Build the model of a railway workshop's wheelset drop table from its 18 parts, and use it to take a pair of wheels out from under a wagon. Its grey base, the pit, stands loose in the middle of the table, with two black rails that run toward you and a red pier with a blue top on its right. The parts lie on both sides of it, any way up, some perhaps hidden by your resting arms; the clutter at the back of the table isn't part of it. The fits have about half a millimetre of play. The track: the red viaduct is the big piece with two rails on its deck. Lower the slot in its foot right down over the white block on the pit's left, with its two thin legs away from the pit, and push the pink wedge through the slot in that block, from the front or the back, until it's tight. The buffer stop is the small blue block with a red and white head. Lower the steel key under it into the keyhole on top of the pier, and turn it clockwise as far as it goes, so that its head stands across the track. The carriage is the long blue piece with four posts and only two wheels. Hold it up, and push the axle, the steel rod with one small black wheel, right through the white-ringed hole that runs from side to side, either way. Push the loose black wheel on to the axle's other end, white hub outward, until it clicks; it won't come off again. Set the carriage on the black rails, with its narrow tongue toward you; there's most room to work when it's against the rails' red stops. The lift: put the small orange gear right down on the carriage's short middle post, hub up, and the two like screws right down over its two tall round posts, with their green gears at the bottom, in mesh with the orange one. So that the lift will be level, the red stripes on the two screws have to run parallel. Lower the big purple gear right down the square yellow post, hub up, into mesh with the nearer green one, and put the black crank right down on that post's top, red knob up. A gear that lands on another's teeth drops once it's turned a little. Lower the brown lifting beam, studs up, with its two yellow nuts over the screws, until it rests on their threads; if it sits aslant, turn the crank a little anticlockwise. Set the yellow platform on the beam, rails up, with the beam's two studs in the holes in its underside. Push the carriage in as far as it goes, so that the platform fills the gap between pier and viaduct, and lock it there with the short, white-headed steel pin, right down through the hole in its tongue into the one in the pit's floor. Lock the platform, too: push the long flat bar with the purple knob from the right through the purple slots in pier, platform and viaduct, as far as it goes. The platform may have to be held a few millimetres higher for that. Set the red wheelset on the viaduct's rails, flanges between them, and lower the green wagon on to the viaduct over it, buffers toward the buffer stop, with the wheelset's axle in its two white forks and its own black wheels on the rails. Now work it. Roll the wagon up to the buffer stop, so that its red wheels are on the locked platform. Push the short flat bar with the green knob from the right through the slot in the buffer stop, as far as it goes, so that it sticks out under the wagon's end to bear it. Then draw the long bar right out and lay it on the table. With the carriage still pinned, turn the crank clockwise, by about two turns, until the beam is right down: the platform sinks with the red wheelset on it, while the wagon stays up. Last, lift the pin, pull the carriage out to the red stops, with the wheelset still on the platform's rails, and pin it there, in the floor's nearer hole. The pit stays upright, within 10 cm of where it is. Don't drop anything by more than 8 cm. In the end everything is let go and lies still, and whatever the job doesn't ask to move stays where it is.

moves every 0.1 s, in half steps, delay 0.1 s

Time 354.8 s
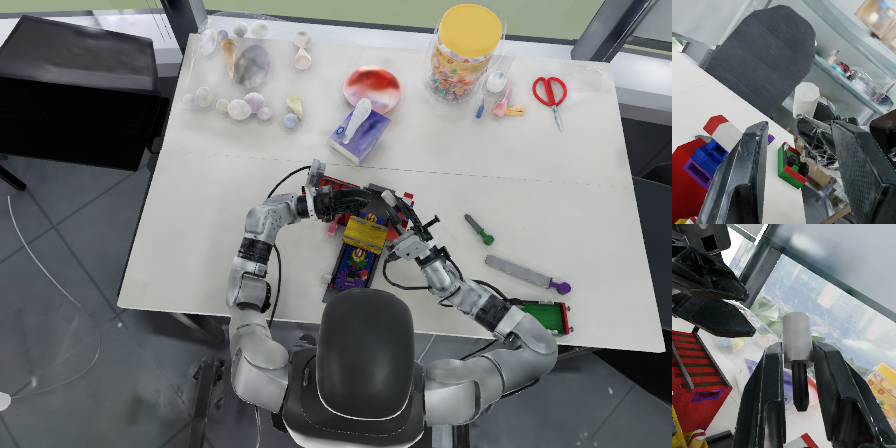C566 R531694347448481583575444534016e587693277 L522694346598482510497438422034e462704302

L513486493504504498500
L511488493504506498500
L511488493502506498500
L511488493502506498500
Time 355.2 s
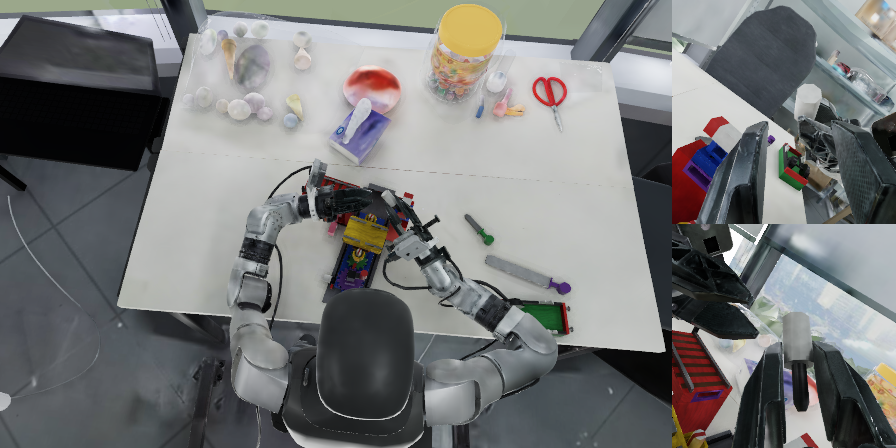C566 R531694347448481583575444534016e587693277 L522694346598482510497438421034e462704302

L507490493
L506492495
L504494498e508504499
L502496498e508506499
